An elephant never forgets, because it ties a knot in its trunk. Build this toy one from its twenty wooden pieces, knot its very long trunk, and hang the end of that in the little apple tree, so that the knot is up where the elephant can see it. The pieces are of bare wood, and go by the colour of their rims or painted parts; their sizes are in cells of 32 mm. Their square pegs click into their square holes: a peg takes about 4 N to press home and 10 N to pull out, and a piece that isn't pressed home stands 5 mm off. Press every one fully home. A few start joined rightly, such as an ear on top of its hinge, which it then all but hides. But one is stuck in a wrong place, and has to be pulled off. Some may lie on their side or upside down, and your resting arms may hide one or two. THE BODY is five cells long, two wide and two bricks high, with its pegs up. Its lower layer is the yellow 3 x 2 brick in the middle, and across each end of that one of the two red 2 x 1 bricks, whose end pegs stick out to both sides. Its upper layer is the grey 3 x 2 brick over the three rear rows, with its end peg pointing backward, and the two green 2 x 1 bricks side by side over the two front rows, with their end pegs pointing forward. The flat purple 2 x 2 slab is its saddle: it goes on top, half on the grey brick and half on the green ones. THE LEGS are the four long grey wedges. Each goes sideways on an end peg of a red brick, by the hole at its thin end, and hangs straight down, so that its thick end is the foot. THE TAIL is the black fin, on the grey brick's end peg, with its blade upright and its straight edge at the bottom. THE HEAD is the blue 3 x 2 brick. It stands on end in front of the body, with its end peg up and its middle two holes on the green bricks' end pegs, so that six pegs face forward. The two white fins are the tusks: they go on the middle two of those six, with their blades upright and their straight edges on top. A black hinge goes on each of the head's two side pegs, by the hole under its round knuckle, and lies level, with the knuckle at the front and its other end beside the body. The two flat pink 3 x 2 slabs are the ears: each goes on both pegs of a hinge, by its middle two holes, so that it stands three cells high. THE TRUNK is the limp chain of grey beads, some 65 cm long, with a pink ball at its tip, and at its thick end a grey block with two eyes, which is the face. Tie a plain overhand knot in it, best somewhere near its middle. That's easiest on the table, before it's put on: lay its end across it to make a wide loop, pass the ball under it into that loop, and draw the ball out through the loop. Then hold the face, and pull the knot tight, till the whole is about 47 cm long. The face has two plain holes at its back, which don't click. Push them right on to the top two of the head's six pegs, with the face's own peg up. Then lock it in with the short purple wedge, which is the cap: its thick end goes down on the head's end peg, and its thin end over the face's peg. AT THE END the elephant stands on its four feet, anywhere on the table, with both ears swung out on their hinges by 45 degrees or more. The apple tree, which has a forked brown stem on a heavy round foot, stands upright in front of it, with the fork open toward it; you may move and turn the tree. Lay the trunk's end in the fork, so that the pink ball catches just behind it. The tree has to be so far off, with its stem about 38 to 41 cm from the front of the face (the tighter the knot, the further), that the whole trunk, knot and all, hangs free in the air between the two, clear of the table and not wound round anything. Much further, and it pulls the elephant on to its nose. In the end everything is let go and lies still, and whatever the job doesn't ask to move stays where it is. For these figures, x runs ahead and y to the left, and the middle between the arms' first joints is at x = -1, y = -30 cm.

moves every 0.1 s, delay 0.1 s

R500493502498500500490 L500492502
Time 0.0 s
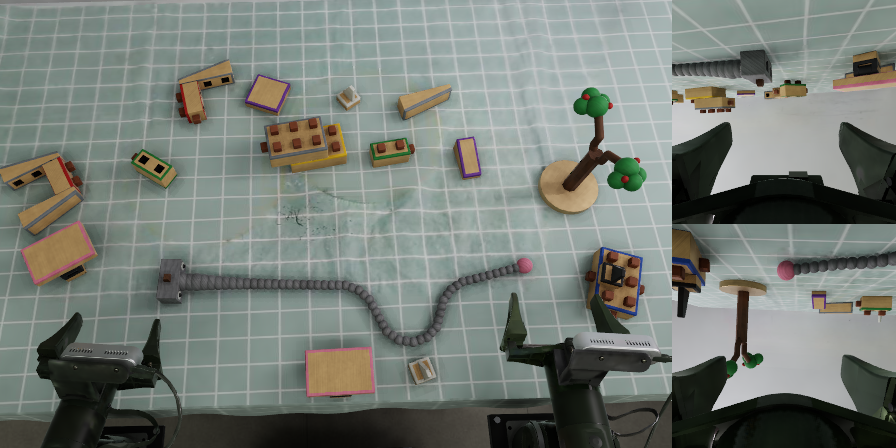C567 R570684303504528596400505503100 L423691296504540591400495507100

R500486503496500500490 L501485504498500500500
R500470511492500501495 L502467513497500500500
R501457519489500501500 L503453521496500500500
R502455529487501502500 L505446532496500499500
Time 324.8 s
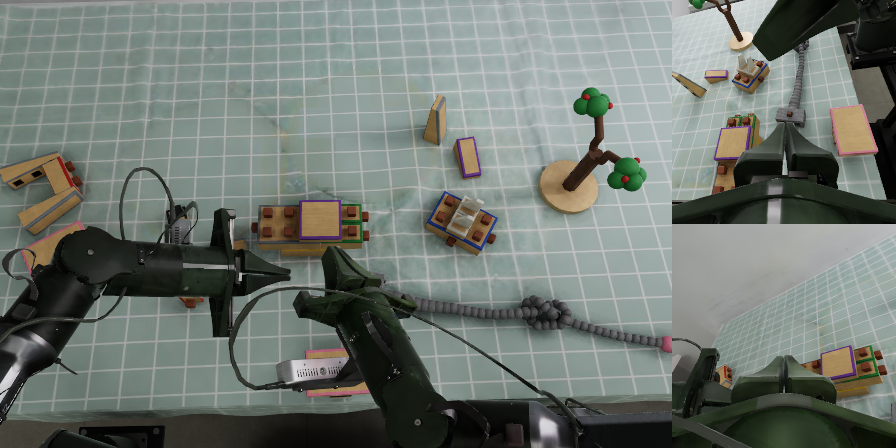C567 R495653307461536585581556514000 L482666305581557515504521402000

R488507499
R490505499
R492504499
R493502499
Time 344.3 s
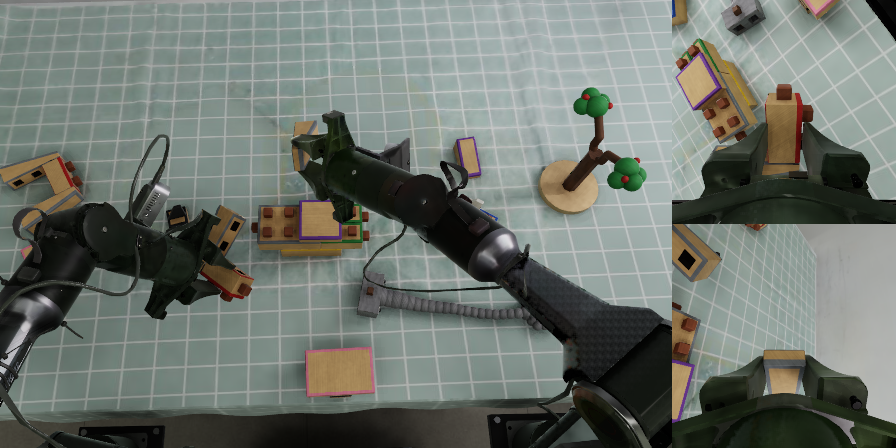C567 R484665346434547559489417555031 L459684310546588510454533418031

R498472473524496489490 L514477498494481485490
R500472473524496488490 L514477498494481484490
R504473472524496487490 L517477497494481484490
R506475472523497486490 L520477495493482484490
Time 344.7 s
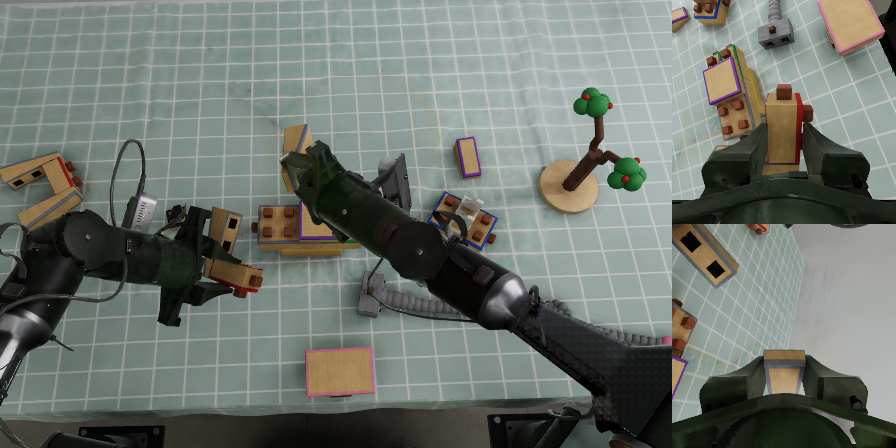C567 R482657335436538566475408529031 L463678309557581515480532407031

R510477472522498486490 L526478492493482485490
R513480472521499485490 L532480488492484485490
R517482472521499484490 L529483487494488487490
R520484472520499484490 L523486489495491489490
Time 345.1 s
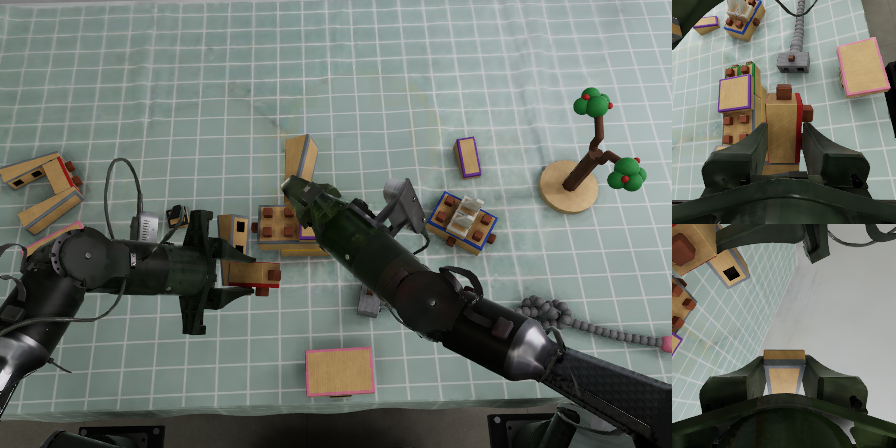C567 R486652325439532572460409507031 L471673306564574520502525403031

R522487474519499483490 L514489494498495493490
R523491475518500482490 L508491497499497496490
R516504474516501481490 L505492498500498497490
R508514475514501483490 L504492498
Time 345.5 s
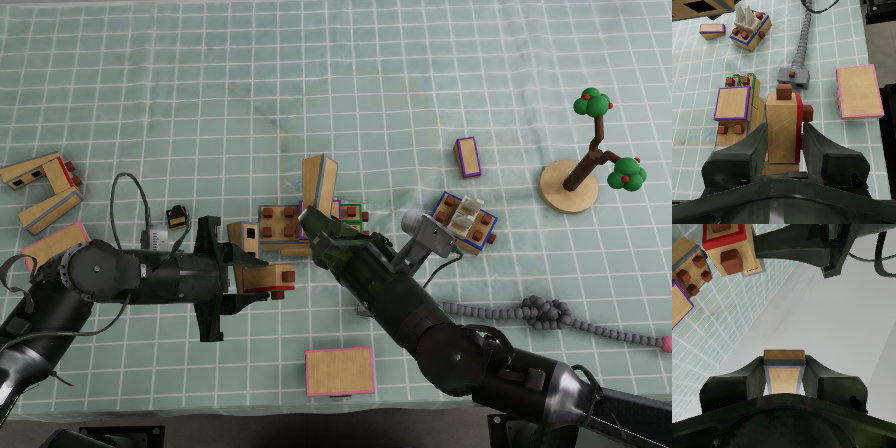C567 R492651315443529577444418490031 L474673305566572521507522403031

R504512483510501488490 L504492498
R498510488509501492490 L504493498
R493509490508500494490 L504493498
R490510490508500495490 L503493498
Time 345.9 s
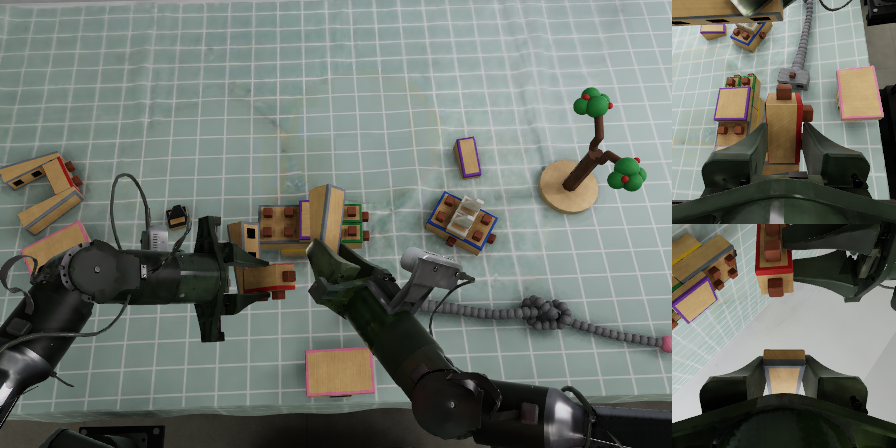C567 R493656309447529580435426484031 L474672305566572521507522403031

R490508492507500496490 L503493498
R493504495506500497490 L503493498
R493503498504500498490 L503493498
R493502500504499499490 L503493498
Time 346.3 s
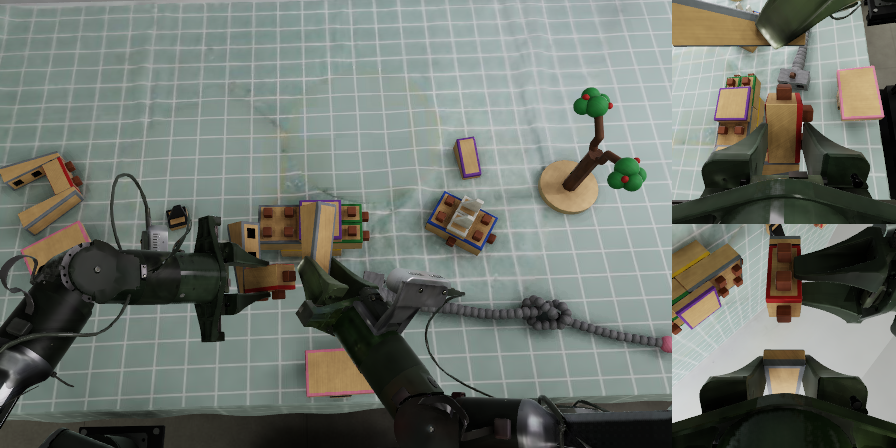C567 R491659306448527581433429481031 L474672305566572522507522403031

R492503501503499499490 L503494498
R492502500503499500490 L503496498
R493501501503499500490 L502497499
R493500501503500500490 L501498500
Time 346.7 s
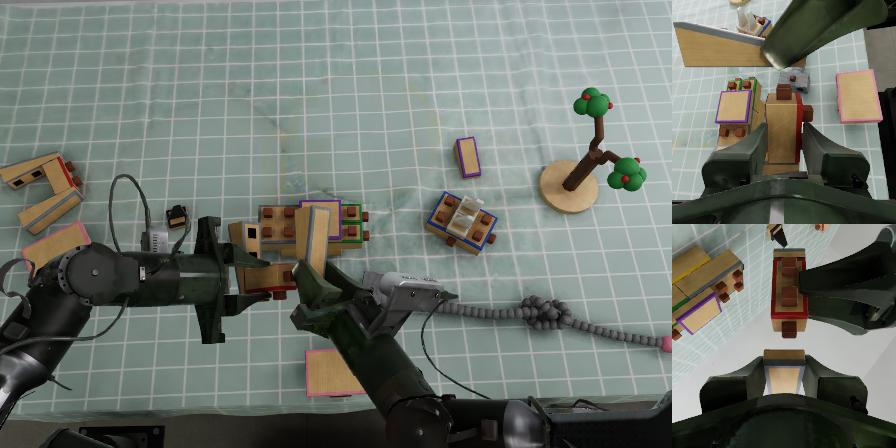C567 R489662306448527581433429480031 L475671305567571522508523403031

R493500502503500499490
R495499502503500499490
R495496501503499500490 L501498500
R496494501503499501490 L501498500
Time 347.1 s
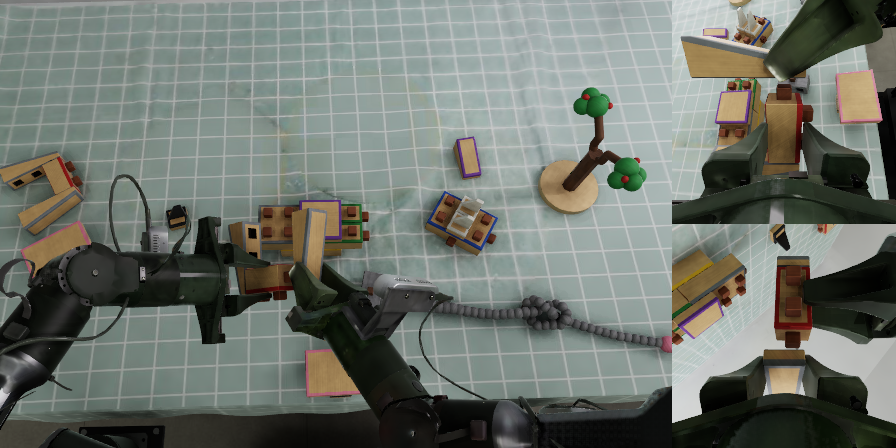C567 R488663306449528581432430481031 L475671305567571522508523403031

R496494501503499501490
R497495501503499500490
R497495501
R497495501
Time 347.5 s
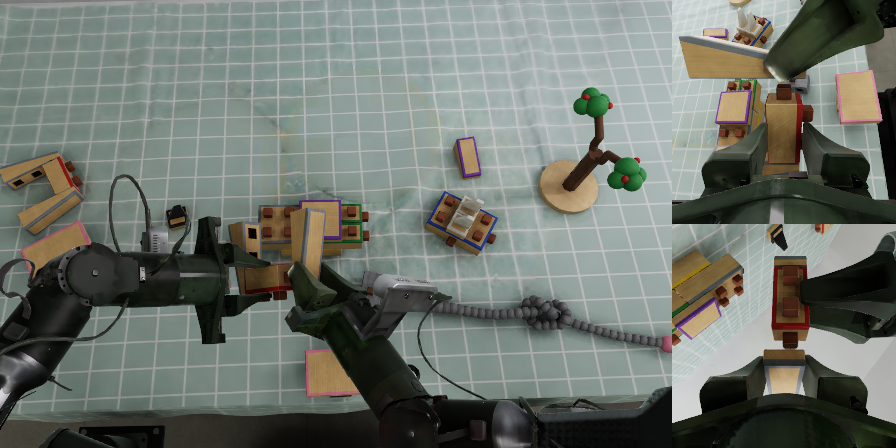C567 R488663306448527581432429480031 L475671305567571522508523403031

R497495501
R497495501
R497495501
R498496501
R498497501
R499497501
R499498501
